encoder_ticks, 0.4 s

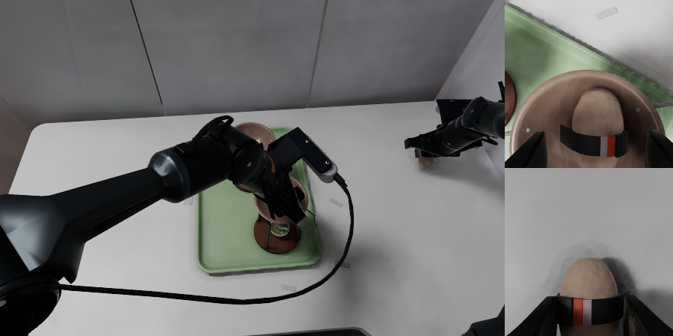R joints -20 124 -80 9 29 -22, 458 -440 32, 35 -2 -94, -7 -100 0, 38. L joints -48 107 -80 -6 41 16, 293 -57 172, 24 -40 -89, -87 -49 -1, 55. Camera -10 24 699, 56 -4 -83, -8 -100 0
1816,3456,1133,2149,2381,1803,38,1498,3271,1134,1977,2511,2231,55

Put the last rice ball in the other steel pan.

1927,3299,1199,2154,2423,1818,22,1531,3000,1338,2073,2505,2057,68
